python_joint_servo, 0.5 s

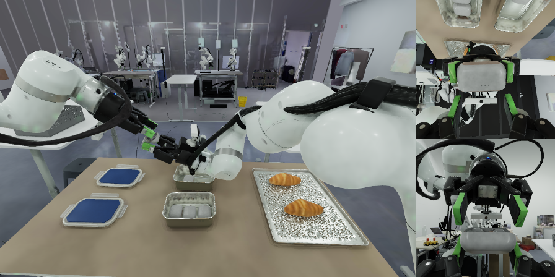R joints 41 26 -8 -111 129 85 -139, 462 165 296, -12 89 44, 99 13 0, 60. L joints -17 -20 4 -128 -55 117 -87, 467 140 334, 10 -78 -61, 99 14 -1, 58. Camera -83 -43 575, 90 0 -44, 1 -100 1
right.servo_j([0.718, 0.454, -0.140, -1.942, 2.250, 1.490, -2.429])
right.gripper.move(0.060)
left.servo_j([-0.293, -0.352, 0.076, -2.235, -0.954, 2.044, -1.518])
left.gripper.move(0.058)

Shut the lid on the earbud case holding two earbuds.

right.gripper.move(0.019)
left.servo_j([-0.271, -0.164, -0.154, -1.851, -0.307, 1.839, -2.056])
left.gripper.move(0.015)
